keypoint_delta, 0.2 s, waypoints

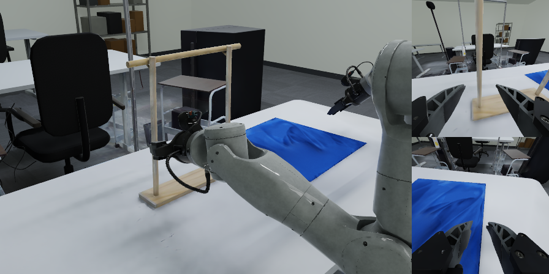R 481 463 1366, -55 70 45, 63 0 77, 34. L -94 375 852, -53 30 80, 84 4 54, 64. Camera 552, 0 38 92, 100 0 0

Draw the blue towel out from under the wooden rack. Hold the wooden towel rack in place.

R501498499498500498504500505 L501500495503501502496500498
